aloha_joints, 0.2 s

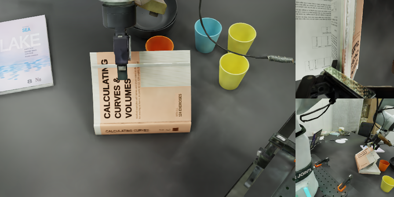R joints -40 57 45 -91 -19 111 -41, 579 34 149, -37 35 -86, -64 57 51, 88. Camera 152 389 823, 40 -42 -81, -72 -70 0
[-0.706, 0.998, 0.784, -1.596, -0.330, 1.940, -0.720, 1.00]

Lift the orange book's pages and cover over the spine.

[-0.732, 0.964, 0.788, -1.677, -0.306, 1.972, -0.692, 1.00]
